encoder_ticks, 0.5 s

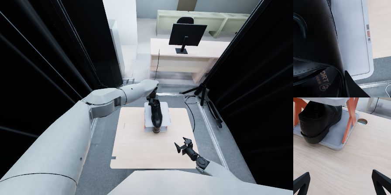R joints 27 -52 34 99 -32 13 -10, 316 -257 144, 78 37 -50, 44 -90 2, 88. L joints 66 10 -98 -51 -29 -54 62, 631 -20 246, -17 4 -98, 18 98 1, 6. Torso joints -87. Base. Head 0 52. Camera 160 55 995, 58 -3 -81, -1 -100 3
2351,1453,2438,3174,1680,2191,1930,88,2801,2167,936,1472,1715,1429,2757,6,-87,0,0,2048,2049,2645

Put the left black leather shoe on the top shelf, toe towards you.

2351,1453,2438,3174,1680,2191,1930,90,2804,2166,934,1472,1720,1429,2756,0,-87,0,0,2048,2048,2644
